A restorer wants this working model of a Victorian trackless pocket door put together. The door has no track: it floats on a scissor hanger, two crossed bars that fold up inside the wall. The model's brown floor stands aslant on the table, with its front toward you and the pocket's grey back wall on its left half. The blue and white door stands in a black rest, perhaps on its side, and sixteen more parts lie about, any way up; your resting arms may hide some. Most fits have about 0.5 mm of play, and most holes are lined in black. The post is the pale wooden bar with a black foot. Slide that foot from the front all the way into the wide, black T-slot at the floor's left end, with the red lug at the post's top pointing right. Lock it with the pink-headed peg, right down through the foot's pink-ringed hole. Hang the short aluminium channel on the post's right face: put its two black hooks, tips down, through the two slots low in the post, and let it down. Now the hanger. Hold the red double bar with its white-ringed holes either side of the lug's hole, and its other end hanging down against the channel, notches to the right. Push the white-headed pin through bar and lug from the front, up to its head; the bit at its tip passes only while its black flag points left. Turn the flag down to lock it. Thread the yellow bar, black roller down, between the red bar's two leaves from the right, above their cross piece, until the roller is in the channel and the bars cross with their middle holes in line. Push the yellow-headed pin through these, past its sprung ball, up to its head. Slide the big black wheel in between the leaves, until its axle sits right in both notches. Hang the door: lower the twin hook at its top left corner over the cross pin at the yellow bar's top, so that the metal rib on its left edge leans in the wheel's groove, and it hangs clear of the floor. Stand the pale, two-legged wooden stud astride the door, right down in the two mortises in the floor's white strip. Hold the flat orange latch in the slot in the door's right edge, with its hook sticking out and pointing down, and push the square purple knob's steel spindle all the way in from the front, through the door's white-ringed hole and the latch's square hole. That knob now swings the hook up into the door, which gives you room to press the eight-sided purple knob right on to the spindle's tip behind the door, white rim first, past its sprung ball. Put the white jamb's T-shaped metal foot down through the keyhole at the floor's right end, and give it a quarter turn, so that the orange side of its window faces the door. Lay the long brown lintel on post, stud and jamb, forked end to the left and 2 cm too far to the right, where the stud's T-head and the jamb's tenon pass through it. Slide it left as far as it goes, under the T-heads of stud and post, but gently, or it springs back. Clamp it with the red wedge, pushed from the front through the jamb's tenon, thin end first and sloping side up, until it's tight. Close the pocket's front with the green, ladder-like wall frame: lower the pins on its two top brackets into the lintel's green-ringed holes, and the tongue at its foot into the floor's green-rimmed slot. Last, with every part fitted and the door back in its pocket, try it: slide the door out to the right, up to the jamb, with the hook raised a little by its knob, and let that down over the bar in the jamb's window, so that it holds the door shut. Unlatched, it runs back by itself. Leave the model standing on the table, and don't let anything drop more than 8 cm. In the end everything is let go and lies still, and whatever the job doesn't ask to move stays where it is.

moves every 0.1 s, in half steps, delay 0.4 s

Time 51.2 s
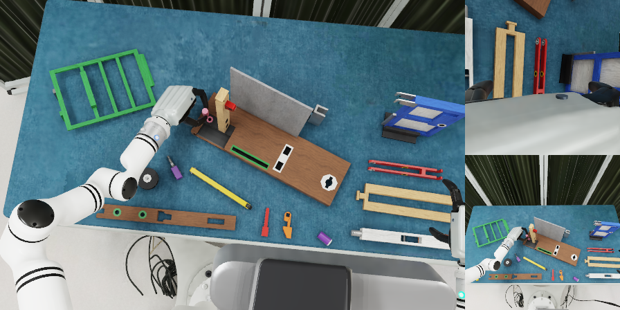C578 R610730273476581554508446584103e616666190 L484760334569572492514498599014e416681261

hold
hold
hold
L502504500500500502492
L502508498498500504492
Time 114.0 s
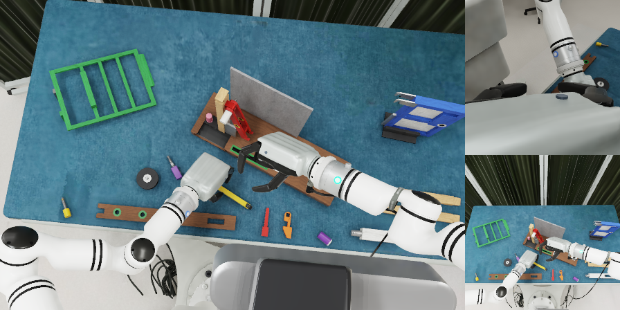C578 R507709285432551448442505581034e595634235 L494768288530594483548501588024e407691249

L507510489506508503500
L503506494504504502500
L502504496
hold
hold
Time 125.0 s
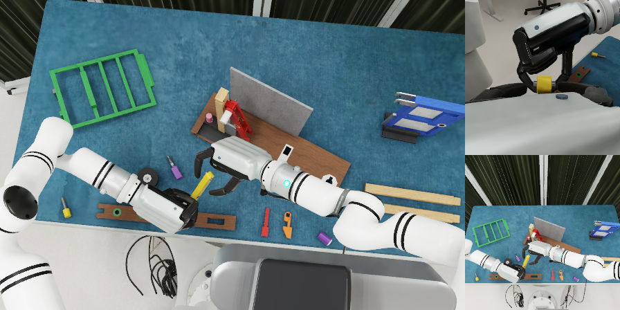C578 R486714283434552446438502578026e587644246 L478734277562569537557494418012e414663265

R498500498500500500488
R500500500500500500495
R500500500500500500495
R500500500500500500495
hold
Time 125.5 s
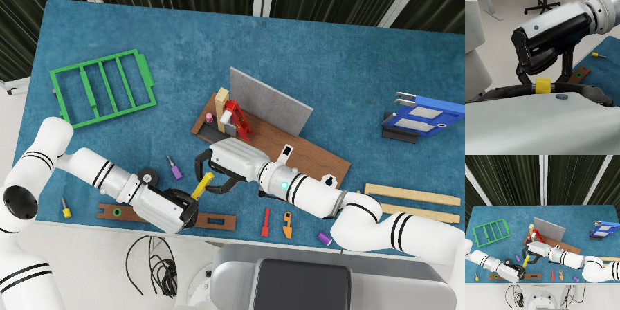C578 R485715283434552446438502578012e586644247 L478734277562569537557494418012e414663265

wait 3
L500500500502500498514
hold
hold
L498500500500500500493
L498500500500500500492
hold
hold
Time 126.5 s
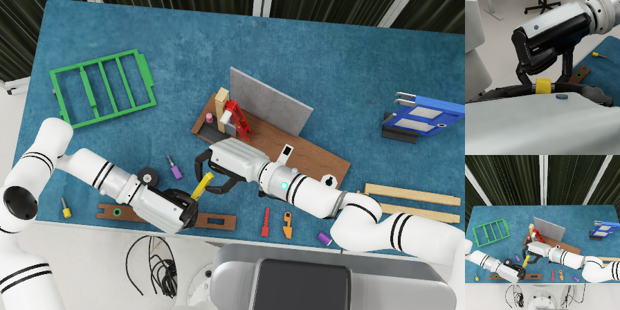C578 R485715283434552446438502578012e586644247 L478734277562569537556494418013e414663265

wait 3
L498500500500500500511
L498498500500500500511
L498498498500500502515
L496496498500500502514
L489488495500498500509
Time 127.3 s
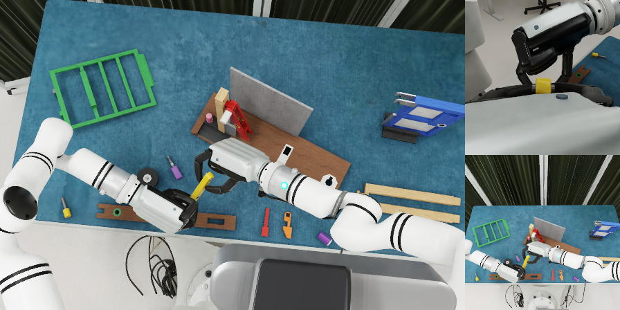C578 R485715283434552446438502578012e586644247 L478734277562569537556494418012e414663264

L483480490
L478478488
L478480488e496470496
L487488493e502482502
L496494498
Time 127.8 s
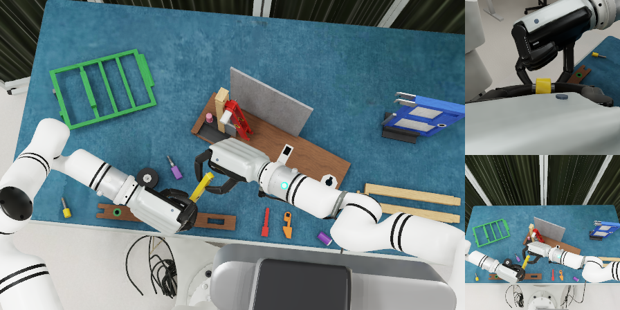C578 R485715283434552446438502578012e586644247 L476731275562569538557493418023e412661264

hold
hold
hold
R509482523511506507495 L493492505494490497500
R518464546520512512495 L483484510487480491500
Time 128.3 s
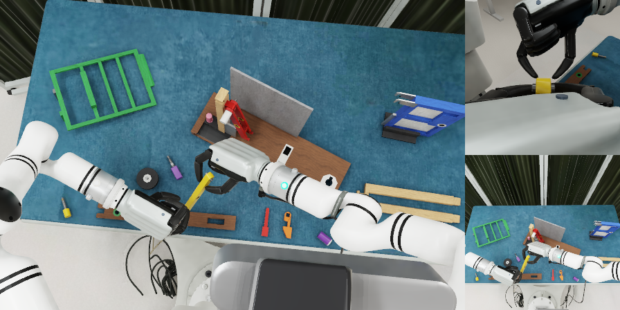C578 R485715283434552446438502578012e586644247 L473729274562569538557494418023e410657263

R517466542518512512495 L483486510487480491500
R517464542518512512495 L483486510487480491500
R520458548520516514495 L483482512487476489500
R515464541518514512495 L485484510489478491500
R512460537513516511495 L485488508491478491500
R511452539513520511495 L483488510491474491500
R513452539513520511495 L485490508491476493500
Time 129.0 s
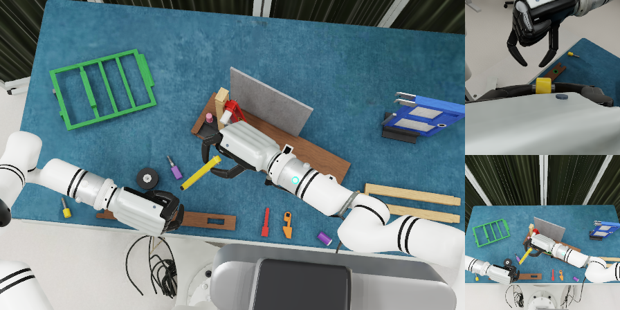C578 R489706294424553463447482583012e589645246 L469725276560569541569481431023e405658260

R514446531507522505495 L485490510493476493500
R515436524502526502495 L483492508493474491500
R513436521500524502495 L485494508493476493500
R526442517496524498495 L485492508493476493500
R542446513491526493495 L483492508493472491500
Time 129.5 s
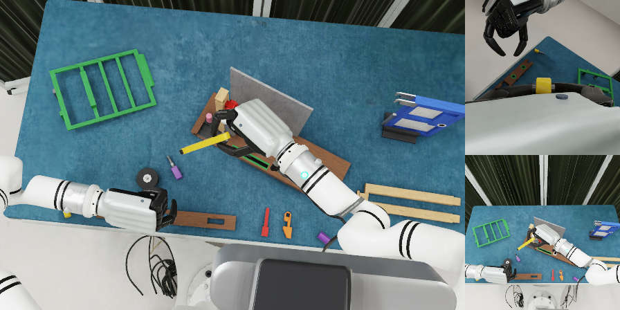C578 R492696303416551482462470588012e589642244 L466722278556568547580470447023e398658254

R540450513491522493495 L485494506493476493500
R546462517492520497495 L487496506493478493500
R559474521492522497495 L487494506493478493500
R570474526492526497495 L484496504491476491500
R542482515494516499495 L489498505495484495500
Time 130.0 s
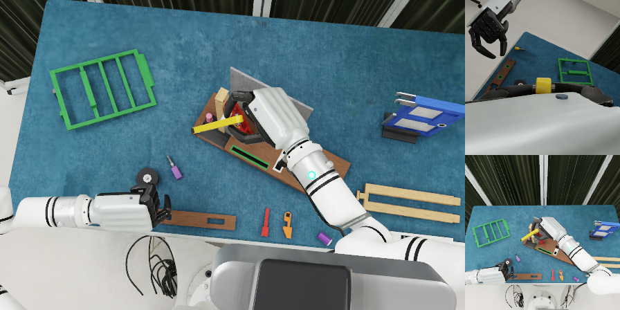C578 R500682307416553498481474595012e585627238 L462721279550568554586462467023e392657248

R540494517494516501495 L488500503495484495500
R551504526492522501495 L486496504493478491500
R554500532494524501495 L486498504493476491500
R540510530492528497495 L483500506491474489500
R532524529487534495495 L480500504486470486500
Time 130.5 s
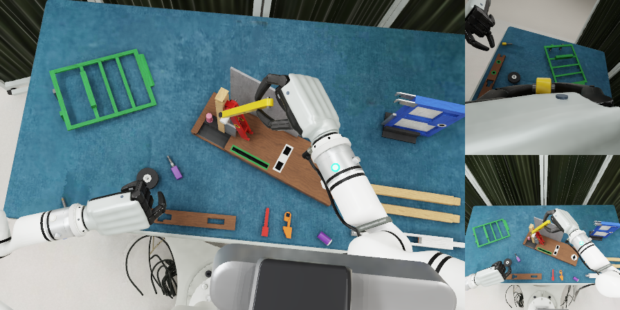C578 R512678312417555508497481598012e583617231 L459720280546568558588455484023e388658242

R508538519485536494495 L478502505484468482500
R491546513485534492495e421502544 L478504505484468480500
R470554502482532488495e407510545 L476504505484470480500
R463556496482532486495 L476504505481472478500
R453558491480528484495 L475506507479472478500
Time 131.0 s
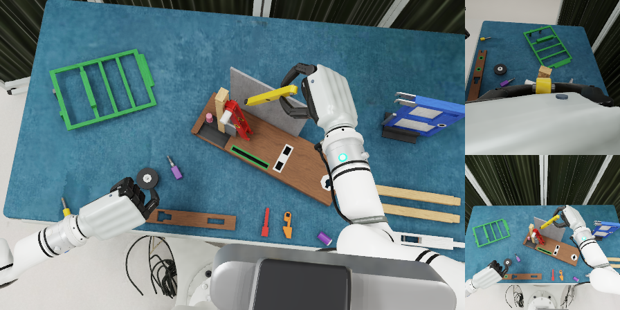C578 R522682319424559525524489597012e573614233 L454719280539569561583445510023e385661236

R453560491480528484495 L473506509479474476500
R467538492489518491495 L471508509477476477500
R485516494496506498495 L469510512477476477500
L467510512477478479500
L465510514475478479500
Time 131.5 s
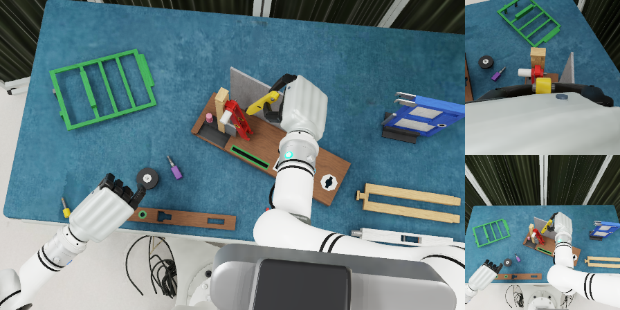C578 R514696320441573534549499587012e552617241 L448721282537572559565435538023e382666229

L462510517475478479500
L460512519473478479500
L456512521474480481500
L454510522474480481500
L452508524474478483500
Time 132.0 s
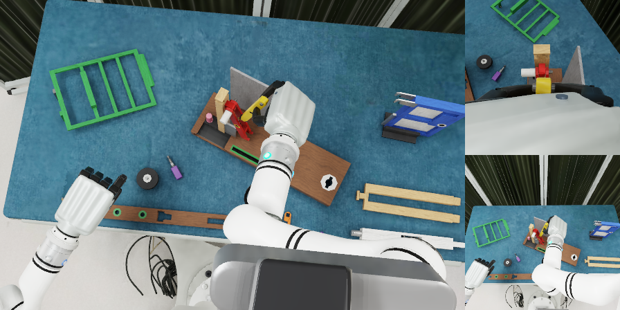C578 R512698319443575534551500586012e545619243 L440723285542575551542434563023e381667225

L453508526474478483500
L449508528474478485500
L447508528474476485500
L447508528474476487500
L445510529474476487500
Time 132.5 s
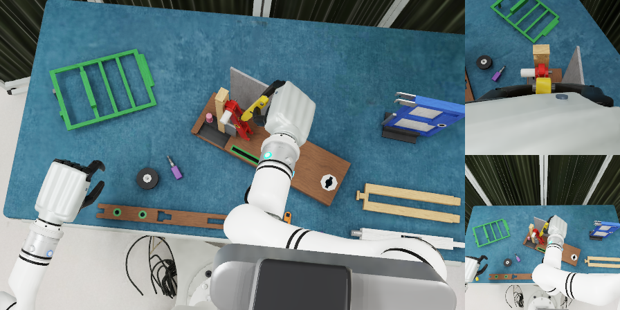C578 R512698319442574534551500586012e545619243 L429725290547578540517447583023e380661225

L445510529475474489500
L447510526475474491500
L470504516485484494500
L471504513487486495500
L471506513485484494500
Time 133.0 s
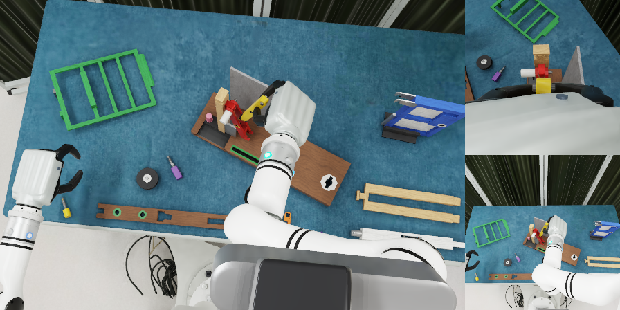C578 R512698319442574534551500586012e545619243 L415728297549581532492467594023e381651226

L468504516485482494500
L483504510491490495500
L487504508494492497500
L487504508492490499500
L487502508494490499500
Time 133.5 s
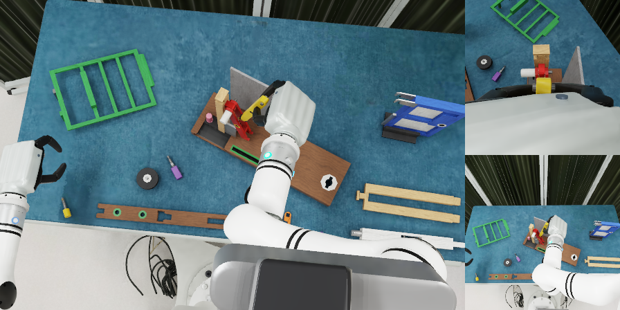C578 R512698319442574534551500586012e545619243 L406729301549582529476481595023e383644228

L491502505494492497500
L489504505494492497500
L489502507494492499500
L491502505496492498500
L496500502
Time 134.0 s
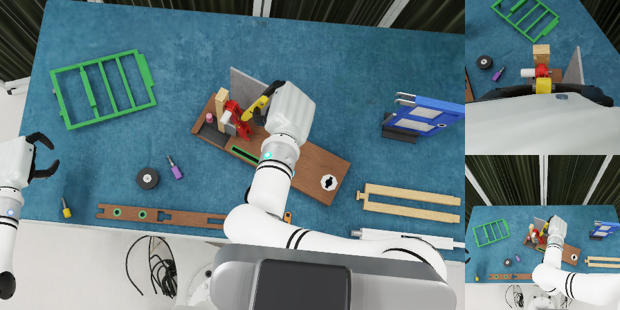C578 R512698319442574534551500586012e545619243 L402731302548583528468487594023e384641230

hold
L504500502
hold
hold
hold
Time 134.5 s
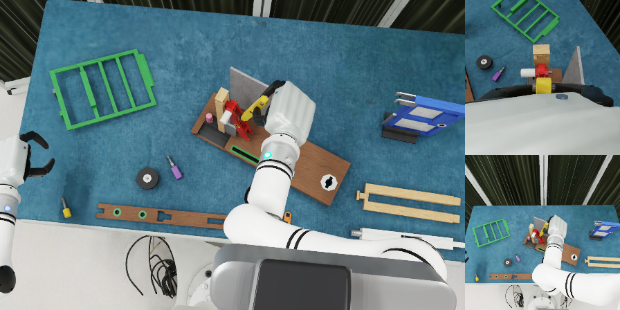C578 R512698319442574534551500586012e545619243 L400731303547584528463490592023e386639231

hold
L484508504492486499500
L465516508484472498500
L459516507482464498500
L462518504484464498500
L470522500488464499500
L473524495488462501500
L480526488490462501500
L482526486492462503500
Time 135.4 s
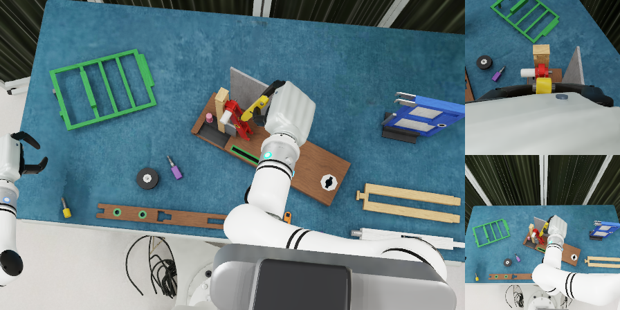C578 R512698319442574534551500586012e545619243 L392735304542587527444501583024e389638236

L487530479495462505500
L493530479496460504500
L497532474496460504500
L498532470499462506500
L502534466501462506500
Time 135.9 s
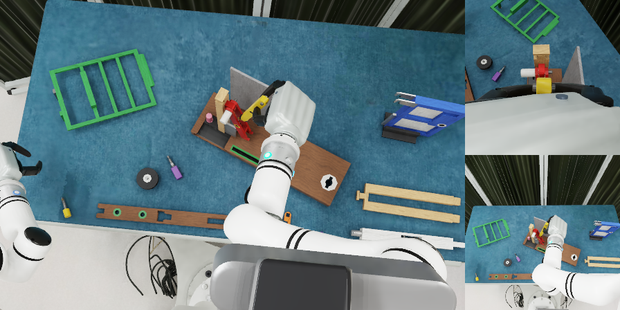C578 R512698319442574534551500586012e545619243 L387741301530590532420505559024e394643246

L506536463501462506500
L509538461503462506500
L511538458505462505500
L515540454507462505500
L515540454508462503500
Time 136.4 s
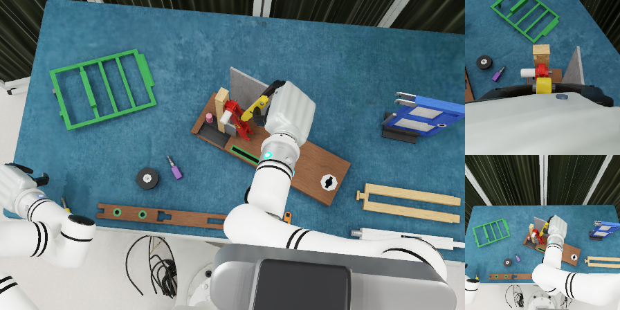C578 R512698319442574534551500586012e545619243 L387750293513591539404501528024e401657256

L518542452508464503500
L516542450510464503500
L518540450510466501500
L515534456510472501500
L512526466508478501500e530528500
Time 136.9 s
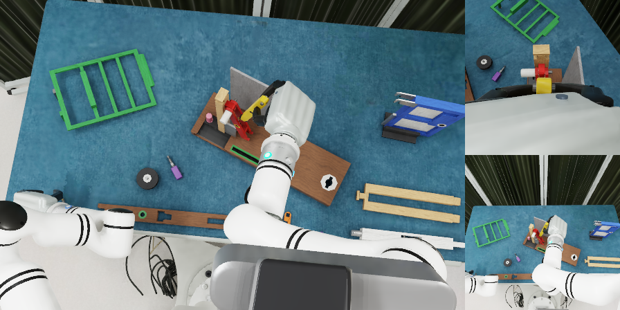C578 R512698319442574534551500586012e545619243 L390759283495588548400497495024e409675259

L506516479504488502500e525508509
L504512485504492502500
L504512485504490502500
L506514483504490500500
L504510485504490502500
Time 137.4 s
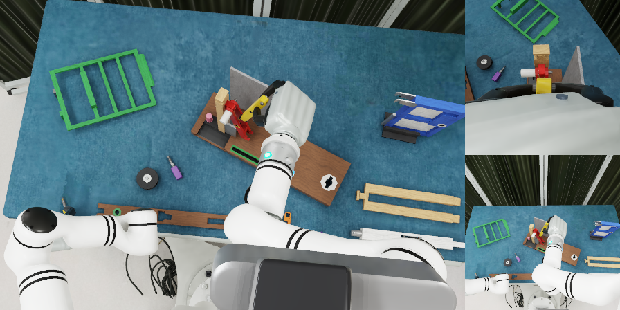C578 R512698319442574534551500586012e545619243 L394767274484584553404498473024e416687258

L502510486504492502500e515504504
L503508488504492502500e515502506
L503508490502492500500
L503508490504494500500
L501506494
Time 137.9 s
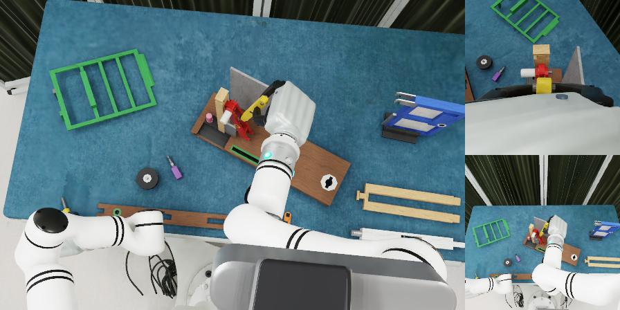C578 R512698319442574534551500586012e545619243 L395770270479581555406499465024e419689258

L500504498
hold
hold
hold
L497510506
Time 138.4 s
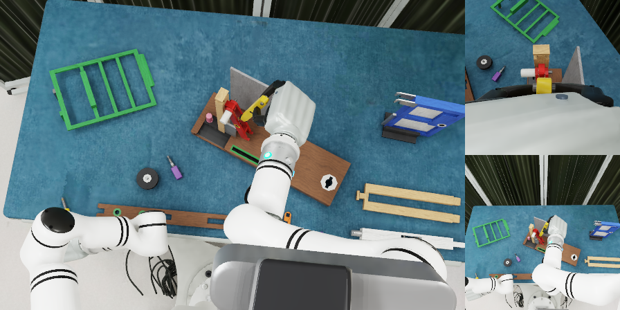C578 R512698319442574534551500586012e545619243 L396771269477580556408500461024e421690258

L493516511
L493518513
L497512508
L499510508
L497510508
L495510509
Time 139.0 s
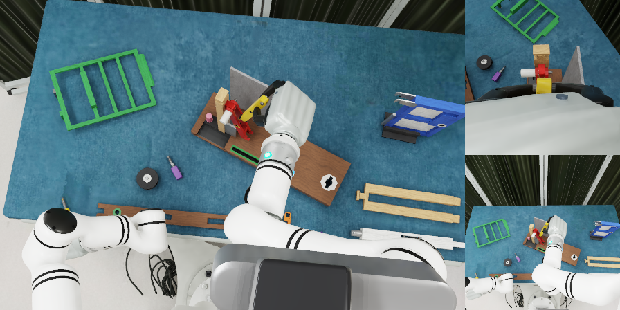C578 R512698319442574534551500586012e545619243 L395774270477580555408500461024e421691258

L497508506
L499506506500500500492
L498506504500500500492
L498504504500500500493
hold
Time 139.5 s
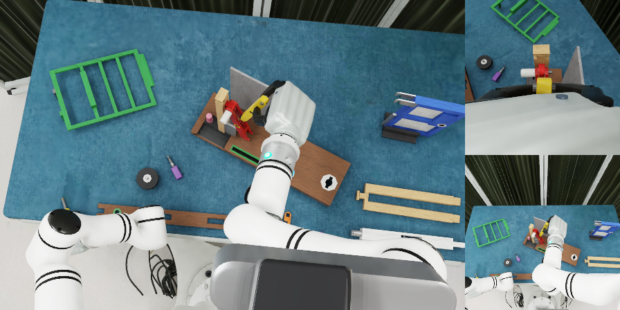C578 R512698319442574534551500586012e545619243 L394776272477580556408500461024e423692257

L498500502500500502483
L500500500500500502485
L500500500500500500491
L500500500500500500492
L500500500500500500492
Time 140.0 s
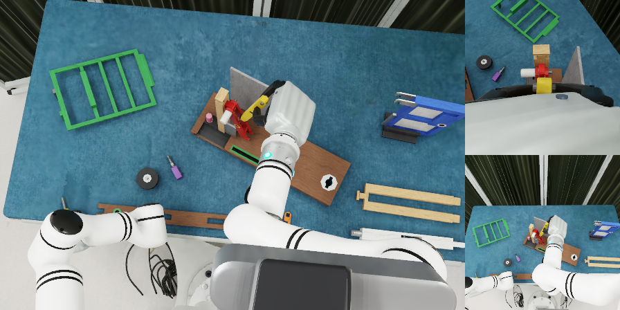C578 R512698319442574534551500586012e545619243 L394777273477580555408500461014e423693257

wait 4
L500484500
L500470500
L496460502
L496460502
L498474502
L498490500
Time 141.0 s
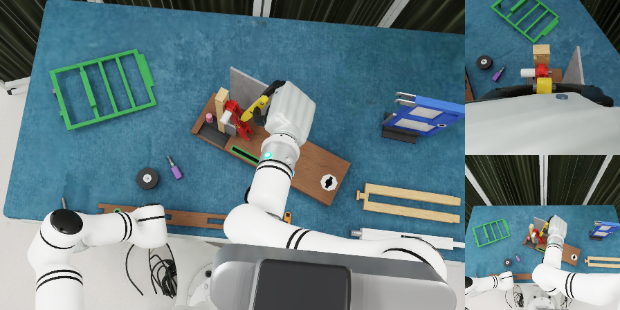C578 R512698319442574534551500586012e545619243 L394775273477580555408500461014e423692258

hold
hold
hold
R498506500502498498495
R496510500
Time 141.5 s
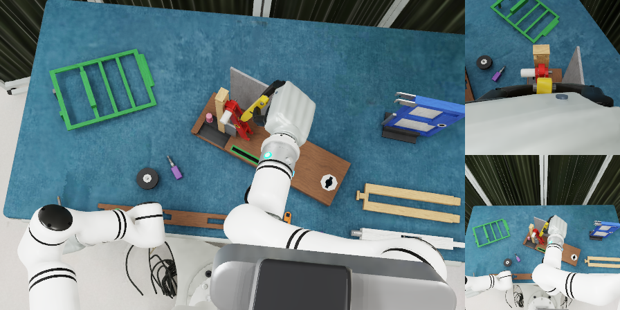C578 R512698319442574534551500586012e545619243 L394770273477580555408500461014e420688259

R498512498
R500506498
R498508500
R498516500
R496520500
R498520502
R500512502
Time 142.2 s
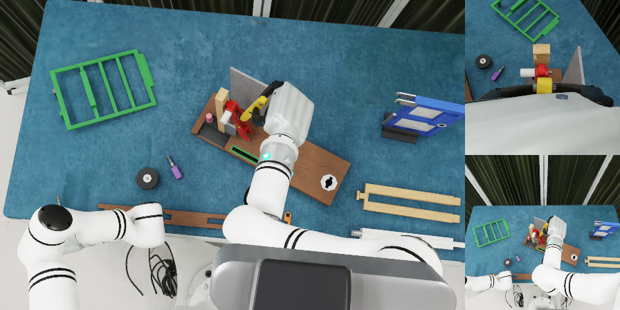C578 R512699319443574534550499587012e544620244 L394770273477580555408500461014e420688259

R500512502
R498514502
R498514500
R500514500
R498514502
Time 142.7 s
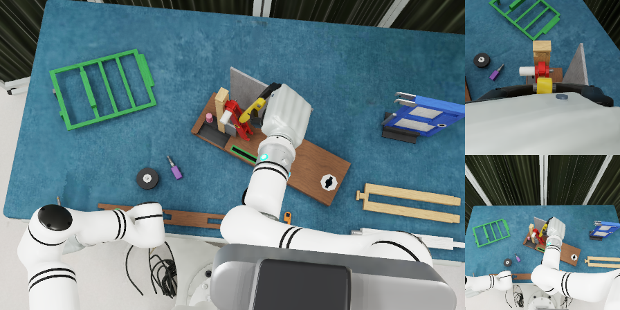C578 R511703320443574534550499587012e542622245 L394770273477580555408500461014e420688259

R500514500
R500506500
hold
hold
hold
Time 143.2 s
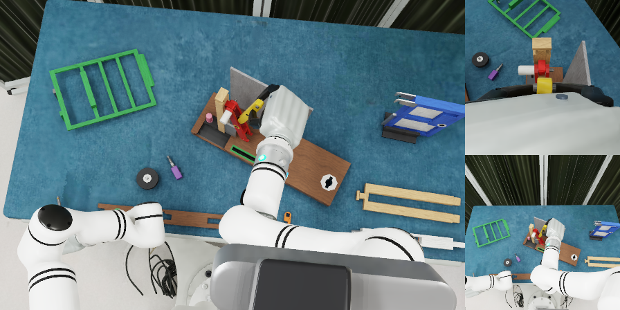C578 R511706320442574534550499587012e541624246 L394770273477580555408500461014e420688259

R498516500
R496532502500498498495
R494540503500496498495
R494536503
R494524501
R496518500500498500495
R496516502
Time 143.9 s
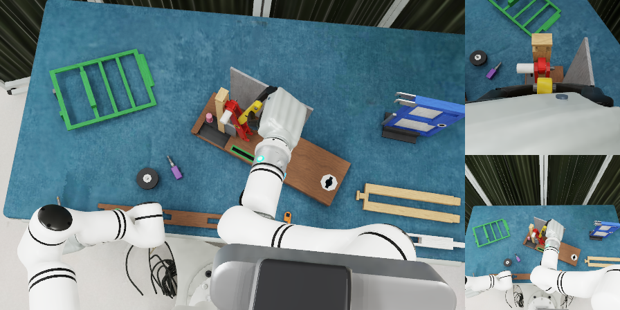C578 R510710320443575534549498587012e540627248 L394770273477580555408500461014e420688259

R498514502
R496514500
R498514502
R498512500
R498512500
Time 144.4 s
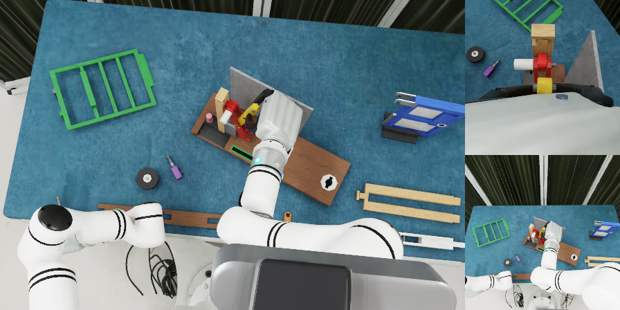C578 R509715321443575533548498588012e538631250 L394770273477580555408500461014e420688259

R496514500
R498514500
R500506502
R500502502
hold
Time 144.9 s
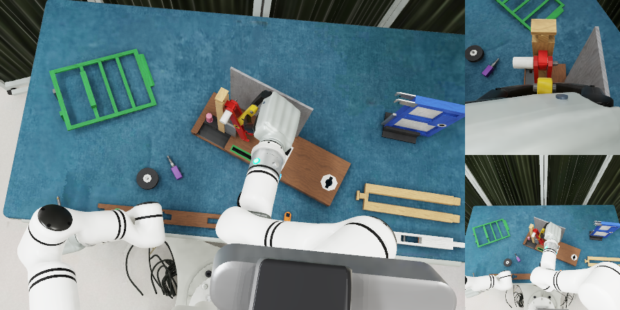C578 R508718321442575533548498588012e537633250 L394770273477580555408500461014e420688259

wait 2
R498510500 L527492511501506488492
R496518500 L557484520501510478492
R498518500 L553484522502510480492
R498516500 L553486522501510478492
R496518502 L561486523501510474492
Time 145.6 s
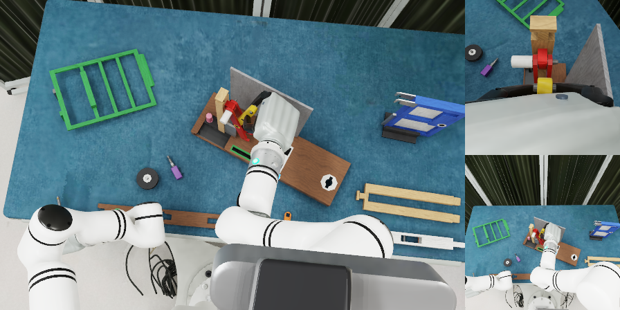C578 R508719321442575533548498588012e536634251 L396769273480581555407503462014e419687260

R496516500 L553486520501510478492
R498518500 L553486520502510480492
R496520502 L561484523501512476492
R498518502 L555486522501510478492
R496516500 L555486520501510478492
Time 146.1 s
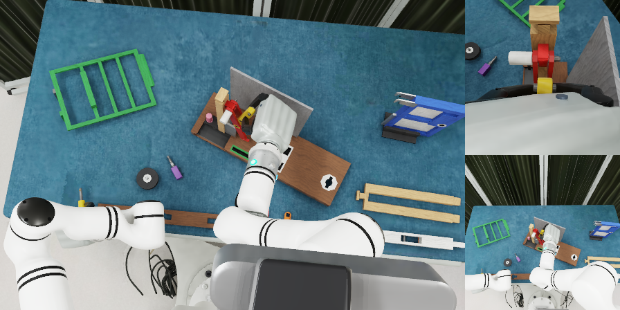C578 R507723321442575533548498588012e535638252 L410765278501582557407522471014e416679262

R496518500 L563486521501512474492
R496516500 L555486520501510478492
R498514502 L553486520501508478492
R498512502 L563484521499510476492
R498510500 L555486520501510478492
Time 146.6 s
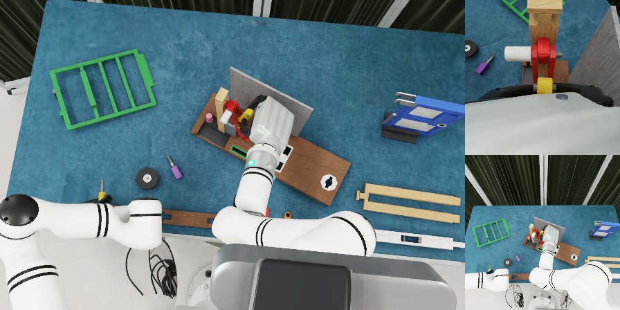C578 R506728322442575533548498588012e533641253 L425762283524579556411541480014e413673262

R498510500 L555486520501510478492
R498510500 L561486521501512474492
R498508500 L555486520501508478492
R500504500 L552486518501508478492
L563484521501512474492
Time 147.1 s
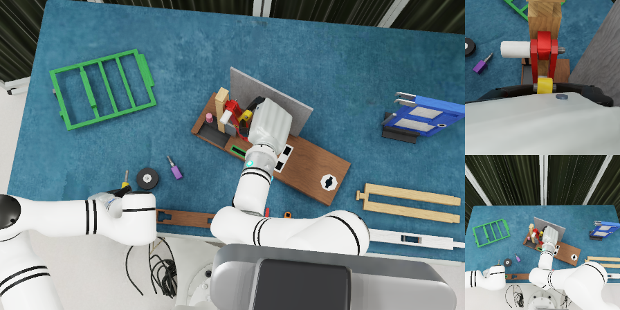C578 R506730322443575533548498588012e532644253 L438758287543573554419557487014e410668262

L555486520501508478492
L553486520501508478492
L561486521501510476492
L553486520501508478492
L554486518499508478492
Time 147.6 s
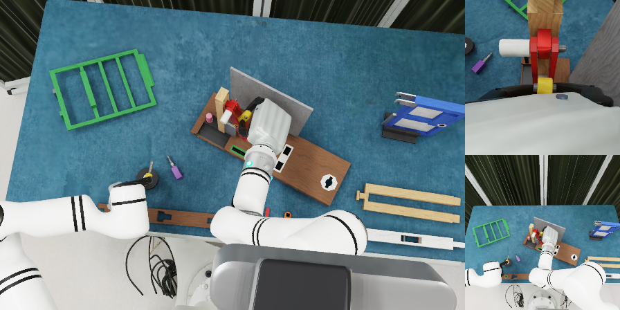C578 R506731322442575533548498588012e532645253 L452755292561562550431573495014e407666260

L561484521499510474492
L555486520501508478492
L554488518501508478492
L565486521501512474492
L557486520501508476492
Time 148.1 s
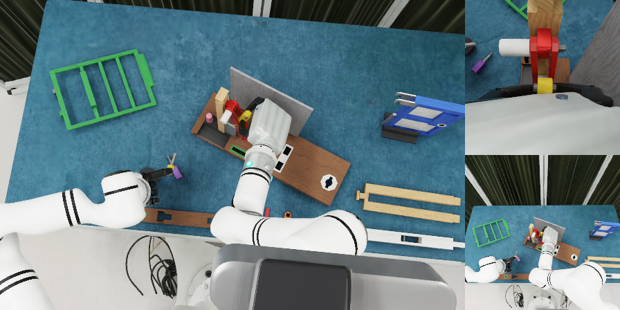C578 R506731322442575533548498588012e532645253 L466751297577548543447585501014e405667259

L554486518499508476492
L556486518499510478492
L555484520501506478492
L533492508500504486492e506524497
L527494507499504488492e506522497
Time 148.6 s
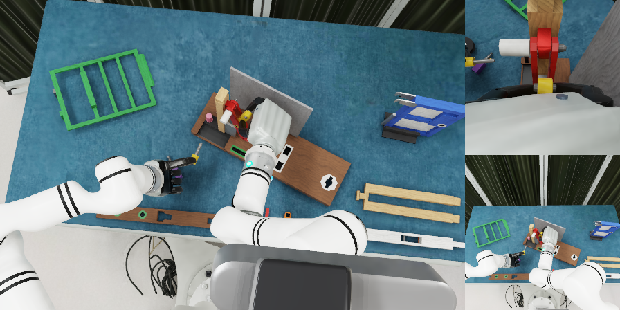C578 R506731322442575533548498588012e532645253 L480748301588531535465593505014e405670258

L525496509499504490492
L527494511501504490492
L527494507501504490492
L521494506501502492492
L519494504501502494492
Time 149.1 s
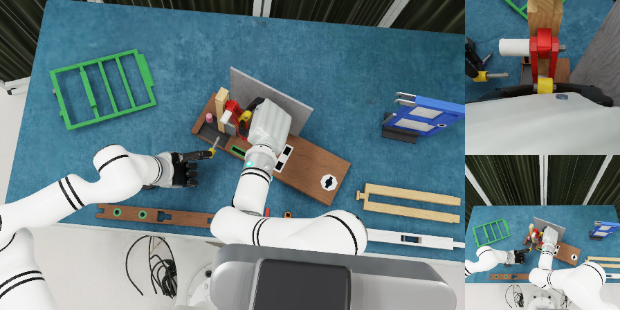C578 R506731322442575533548498588012e532645253 L488745305593520531477597506014e406674258

L517496506501502494492
L519496506499504492492
L519494506499504492492
L512496503
L506498501
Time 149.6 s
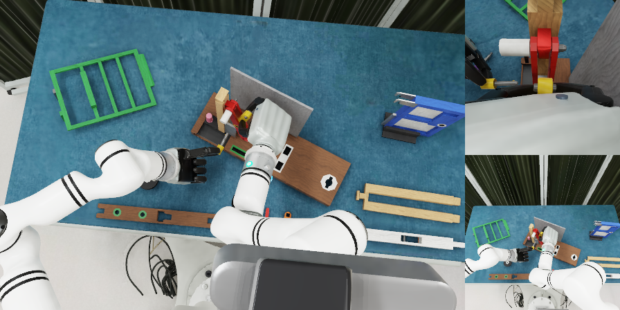C578 R506731322442575533548498588012e532645253 L493744306595514529483598507014e408676258

hold
hold
hold
hold
hold
